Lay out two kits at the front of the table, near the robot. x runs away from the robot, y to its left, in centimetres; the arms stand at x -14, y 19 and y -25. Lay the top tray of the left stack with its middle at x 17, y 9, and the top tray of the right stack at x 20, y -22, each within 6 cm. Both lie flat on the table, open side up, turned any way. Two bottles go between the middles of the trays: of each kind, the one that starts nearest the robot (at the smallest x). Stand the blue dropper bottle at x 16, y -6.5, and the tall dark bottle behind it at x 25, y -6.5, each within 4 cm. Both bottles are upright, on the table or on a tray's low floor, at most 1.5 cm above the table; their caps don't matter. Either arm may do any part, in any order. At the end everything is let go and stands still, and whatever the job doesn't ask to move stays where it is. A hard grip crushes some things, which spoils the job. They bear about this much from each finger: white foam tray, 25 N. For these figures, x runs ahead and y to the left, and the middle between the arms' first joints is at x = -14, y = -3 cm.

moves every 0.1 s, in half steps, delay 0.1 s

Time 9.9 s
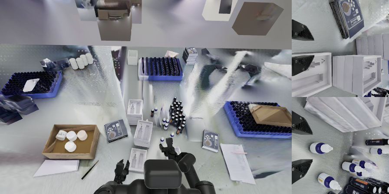C549 R551799377489571570599500516053e596764266 L470792340513557581599500484033e425725218

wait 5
R497524521
R491548543
R489560556
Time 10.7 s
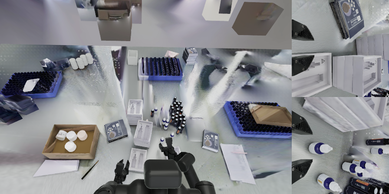C549 R551804381489571570599500516053e596764268 L470792340513557581599500484033e425725218

R489560560
R490546546
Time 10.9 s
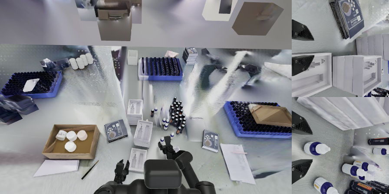C549 R550809386489571570599500516053e596764271 L470792340513557581599500484033e425725218

R492530531
R494512517500498502460e507496521
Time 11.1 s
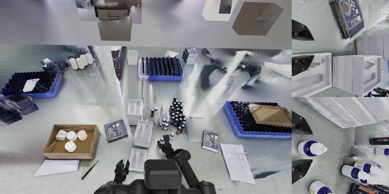C549 R549814390489571570599499516053e595764275 L470792340513557581599500484033e425725218

R497500508500500502460e510496513
R502498504500500498460
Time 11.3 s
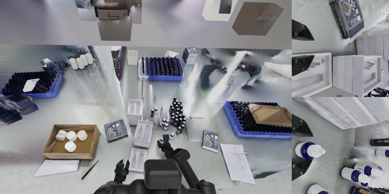C549 R549814391488571569599500516030e596763276 L470792340513557581599500484033e425725218

R500498502500500500471
R500498502500500500471
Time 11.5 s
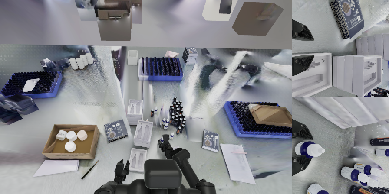C549 R548814391488571569599500517030e596763276 L470792340513557581599500484033e425725218

R500498502500500500471
R499478494
R497458488
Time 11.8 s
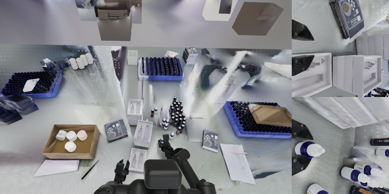C549 R548813390488572569599500517030e596763276 L470792340513557581599500484033e425725218

R488452471
R480460452
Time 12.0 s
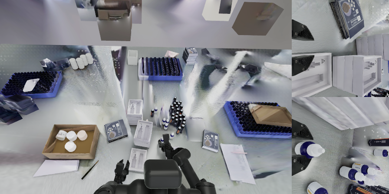C549 R548808388489571569599499516030e596764275 L470792340513557581599500484033e425725218

R483480464
R495494489e505498493
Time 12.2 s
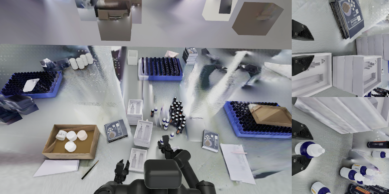C549 R546806384488571569599500517030e595764273 L470792340513557581599500484033e425725218

Re508498501
hold
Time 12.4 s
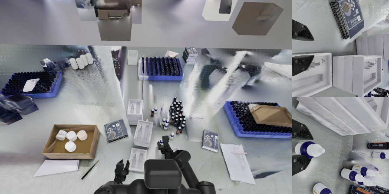C549 R546806384488571569599500517030e596764272 L470792340513557581599500484033e425725218

hold
hold
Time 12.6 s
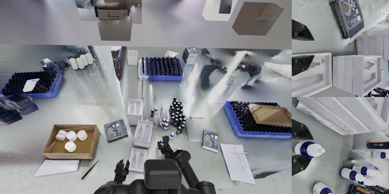C549 R546806384488571569599500517030e597764272 L470792340513557581599500484033e425725218

R486498471500492500490
R475496443500486500490
R463500402500478500490
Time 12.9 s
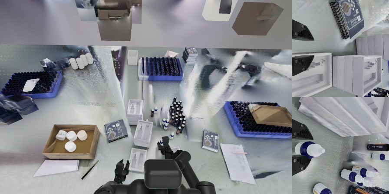C549 R544805379485571569598500521030e599763269 L470792340513557581599500484033e425725218

R460500378500472500490
R461506370498472500490
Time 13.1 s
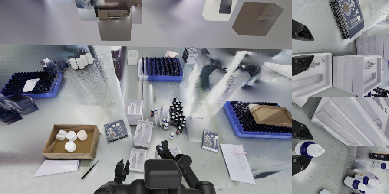C549 R540804368479570568595500530030e604761263 L470792340513557581599500484033e425725218

R462508372498474500490
R465524400498482500490
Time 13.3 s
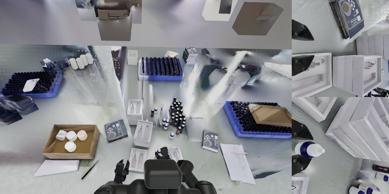C549 R536804356473570566592500539030e610758256 L470792340513557581599500484033e425725218

R471538427496488501490
R483544460496494499490
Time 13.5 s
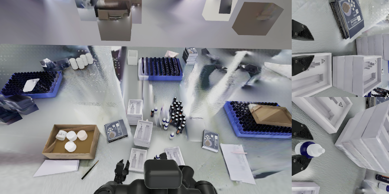C549 R533807349470570564591500543030e612756253 L470792340513557581599500484033e425725218

R493544479
R499528492
